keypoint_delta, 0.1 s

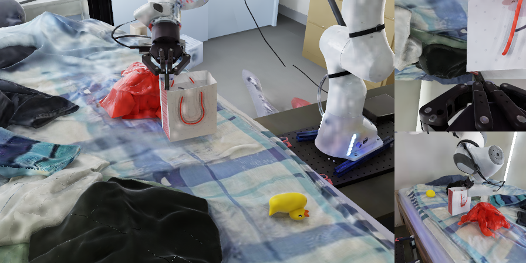R -74 547 1021, 5 58 -82, 100 2 7, 1. Camera 735, 0 56 83, 100 -1 0

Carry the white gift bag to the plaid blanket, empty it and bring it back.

R491515511504491495495490493
